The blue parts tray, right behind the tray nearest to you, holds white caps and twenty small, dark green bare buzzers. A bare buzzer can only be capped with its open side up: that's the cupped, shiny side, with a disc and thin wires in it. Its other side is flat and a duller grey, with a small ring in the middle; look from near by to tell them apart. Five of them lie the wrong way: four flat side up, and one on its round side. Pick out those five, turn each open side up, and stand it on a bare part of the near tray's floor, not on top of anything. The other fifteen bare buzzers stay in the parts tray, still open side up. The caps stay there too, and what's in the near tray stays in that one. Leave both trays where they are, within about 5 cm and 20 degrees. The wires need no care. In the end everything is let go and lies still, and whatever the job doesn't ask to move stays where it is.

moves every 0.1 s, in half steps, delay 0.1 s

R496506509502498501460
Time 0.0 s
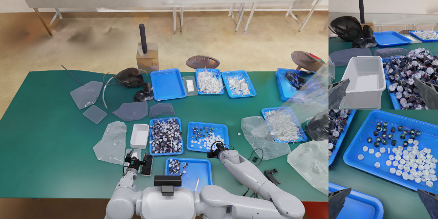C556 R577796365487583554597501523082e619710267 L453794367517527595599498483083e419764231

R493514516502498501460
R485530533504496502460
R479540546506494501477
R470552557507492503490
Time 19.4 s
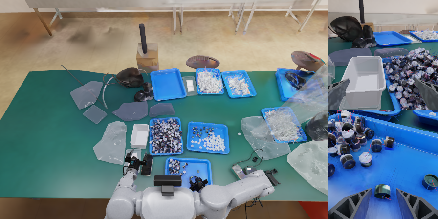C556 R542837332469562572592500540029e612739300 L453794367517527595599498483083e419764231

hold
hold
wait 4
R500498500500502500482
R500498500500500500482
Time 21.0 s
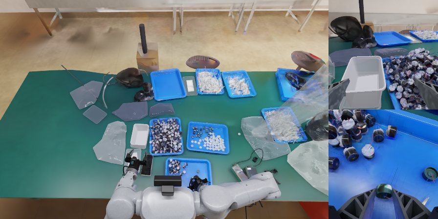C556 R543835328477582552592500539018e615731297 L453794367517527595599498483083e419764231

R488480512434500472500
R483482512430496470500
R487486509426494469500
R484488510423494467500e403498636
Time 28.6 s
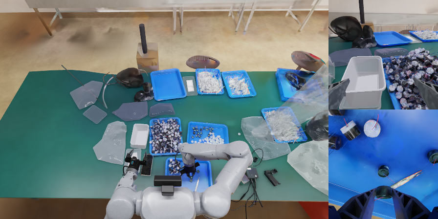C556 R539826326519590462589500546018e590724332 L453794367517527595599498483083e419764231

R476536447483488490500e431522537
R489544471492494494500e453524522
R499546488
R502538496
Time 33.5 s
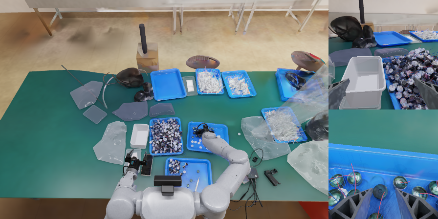C556 R571836428500570571600500500028e594740326 L453794367517527595599498483083e419764231

R496514500
R496508498
hold
hold
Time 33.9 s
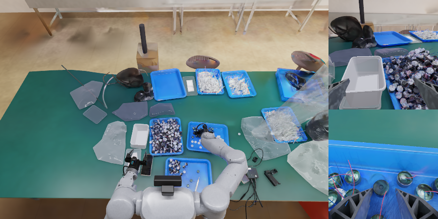C556 R571839428501571571600500498028e592742327 L453794367517527595599498483083e419764231

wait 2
R497500503
R497500503
R496500505
R496500505
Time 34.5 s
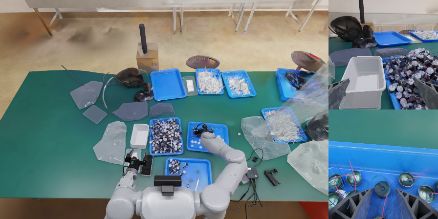C556 R570839428501571571600500498028e591742327 L453794367517527595599498483083e419764231

R497500503
hold
hold
hold
R500500500500500500484
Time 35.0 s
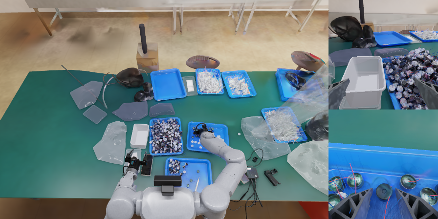C556 R570838429501571571600500498028e591742327 L453794367517527595599498483083e419764231

R500500500500500500484
R500496500500500500492
R500494500500500500494
R499470497498500499494
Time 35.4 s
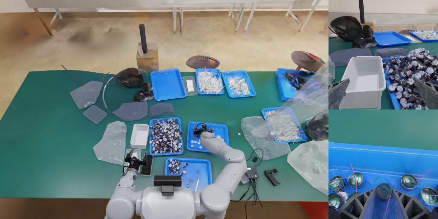C556 R570838429501571571600501498018e592742327 L453794367517527595599498483083e419764231

R502444496498500499494
R493434477491496500504
R487438450480496500500
R475460419467492500500
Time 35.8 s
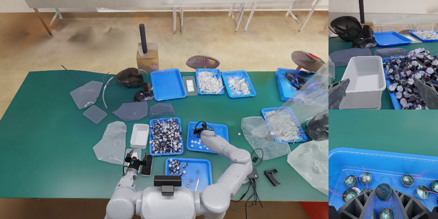C556 R568830424500576565600500500018e596736325 L453794367517527595599498483083e419764231

R468478396457490498500
R461490373449488497500
R452490360444486497500
R449492352439484494500
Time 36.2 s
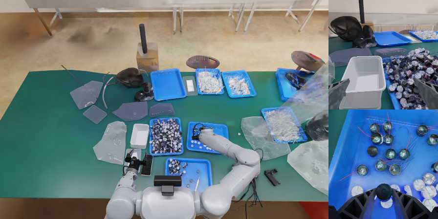C556 R560827399497594534600500507018e601728322 L453794367517527595599498483083e419764231

R449494347438484492500
R446494353441484489500e477494527
R447496355441482489500e464496536
R451500370450484490500
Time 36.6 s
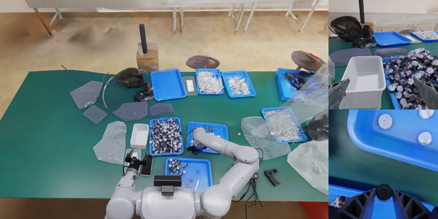C556 R550826366502599488599500517018e598725325 L453794367517527595599498483083e419764231

R460504385455486488500
R469518413465488491500
R479532440475490491500
R492542465487496494500
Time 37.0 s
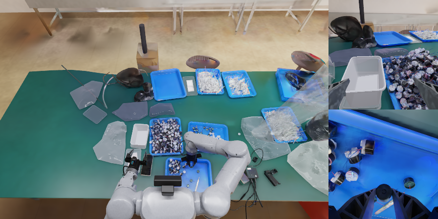C556 R542828345510591460597501525018e590726333 L453794367517527595599498483083e419764231

R499546487
R502538495e482512510
R500528496e482504510
R504512502
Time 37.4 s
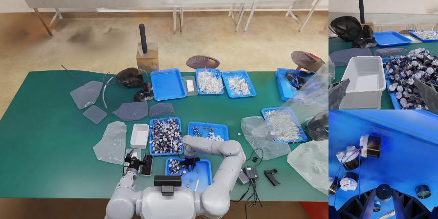C556 R541836341511589456597501526018e585730335 L453794367517527595599498483083e419764231

R501504503
hold
hold
hold
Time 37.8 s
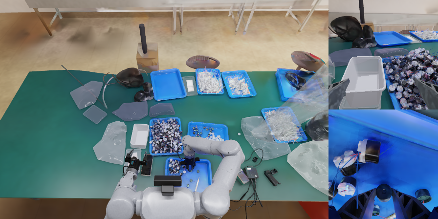C556 R541837342512589456597500526018e584730336 L453794367517527595599498483083e419764231

hold
R503500499500500500514
R503500499500500500512
R502494501500498500508
R500490500
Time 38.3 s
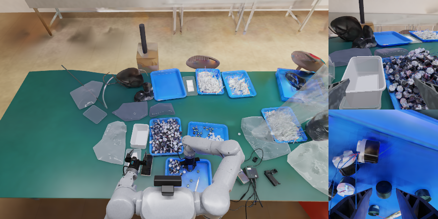C556 R541837342512589456597500526029e585729336 L453794367517527595599498483083e419764231

R502480501512500503500
R502472501524500506500e544464476
R499476502546500514500e577468447
R503486503564500518500
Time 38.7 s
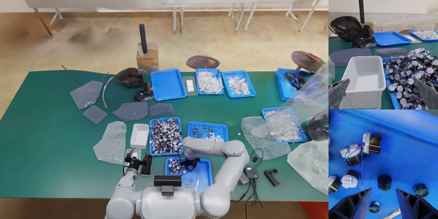C556 R541834343509595470596499527030e591726331 L453794367517527595599498483083e419764231

R498490490574502525500
R499492487582502526500
R501498474580502527500
R502500472582502528500e547544401
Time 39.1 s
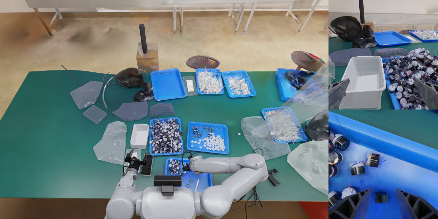C556 R541832347494596529596498528030e607727314 L453794367517527595599498483083e419764231

R502506472576502526500e523552434
R503514469571502523500e500566467
R504530467545500516500
R501544468518498508500
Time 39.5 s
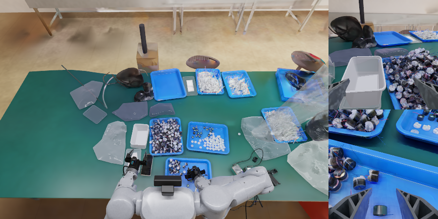C556 R541832346481566573597500526030e612736303 L453794367517527595599498483083e419764231

R499532487506500501500
R501522494
R497508501
hold
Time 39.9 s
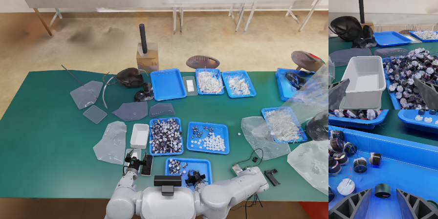C556 R541837343480562576597500526030e609742304 L453794367517527595599498483083e419764231

hold
hold
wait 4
R500500500500500500482
R500500500500500500482
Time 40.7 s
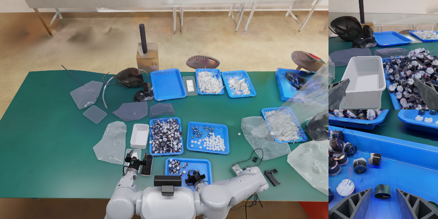C556 R541837343480562576597500526026e609742305 L453794367517527595599498483083e419764231

R500498500500500500490
R500496500500500500494
R502480501496500500494
R504466500492500499494
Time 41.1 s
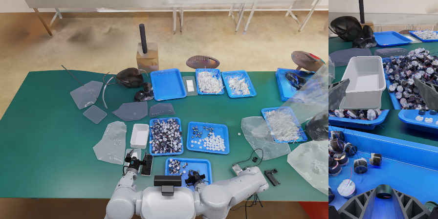C556 R541837343480562575597500526018e609741304 L453794367517527595599498483083e419764231

R517462506475506493504
R525470507457512489500
R529470522446514489500
R534478526435516488500
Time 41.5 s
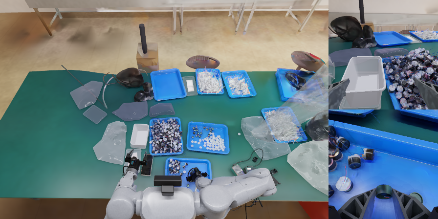C556 R545834341488582555598500521018e613732301 L453794367517527595599498483083e419764231

R538476537430516490500
R541480536423516491500
R539484540423516491500
R539486540422516493500
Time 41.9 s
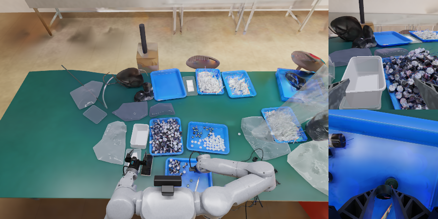C556 R554832341499600502600501509018e611725307 L453794367517527595599498483083e419764231

R534498537438512496500
R528512535456510495500e442518570
R517526512473506497500e458526545
R507536508488502497500
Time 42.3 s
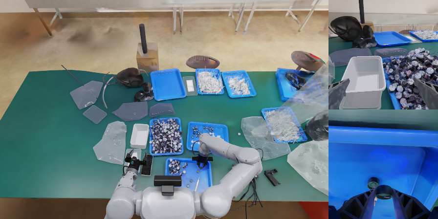C556 R560832346499592461600501499018e601725323 L453794367517527595599498483083e419764231

R501530498
R502524496
R500512496
R499504497
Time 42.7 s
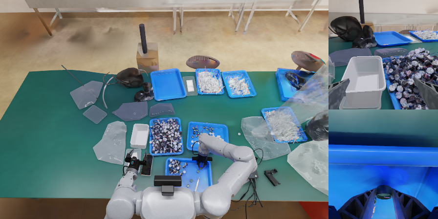C556 R560838346500591458600499498018e597728326 L453794367517527595599498483083e419764231

hold
hold
hold
R500500500501500503514
R500500500502500501509
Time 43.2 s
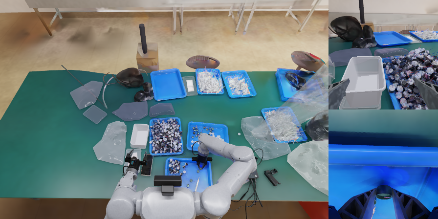C556 R560838346500591458600500499020e597728326 L453794367517527595599498483083e419764231

R501490498500500500505
R500480500
R502458514504498500500
R503440523511498500500
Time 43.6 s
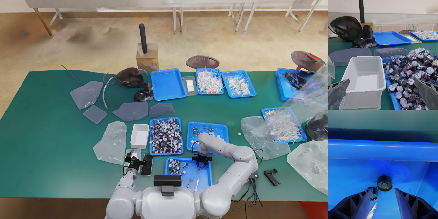C556 R560835346500591458600500499028e598727325 L453794367517527595599498483083e419764231

R500448559530496501500
R497466589544494500500e519472482
R488482613556492503500e516486483
R491492632565488503500
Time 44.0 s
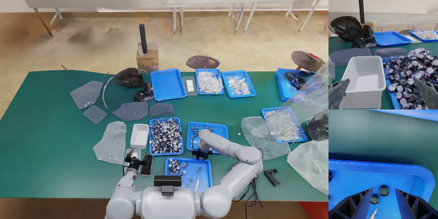C556 R560827361501598481600499503028e602722322 L453794367517527595599498483083e419764231

R487496639569488507500
R487498641570488510500
R490506634568488511500
R492516628566490510500
